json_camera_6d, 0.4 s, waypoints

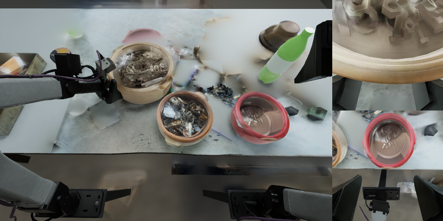R 355 -77 336, -1 0 100, 100 2 1, 87. L -215 -88 635, 64 -18 75, 65 65 -40, 72. Camera 564, 0 -45 -89
{"right": {"position": [0.355, -0.077, 0.336], "rotation": [0.019, -1.000, 0.004, 1.000, 0.019, 0.008], "gripper": 0.087}, "left": {"position": [-0.215, -0.088, 0.635], "rotation": [0.410, -0.741, -0.531, 0.652, 0.646, -0.397], "gripper": 0.072}}

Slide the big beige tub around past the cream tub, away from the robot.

{"right": {"position": [0.355, -0.077, 0.336], "rotation": [0.019, -1.000, 0.004, 1.000, 0.019, 0.008], "gripper": 0.087}, "left": {"position": [-0.155, -0.140, 0.628], "rotation": [0.393, -0.603, -0.694, 0.432, 0.787, -0.440], "gripper": 0.072}}
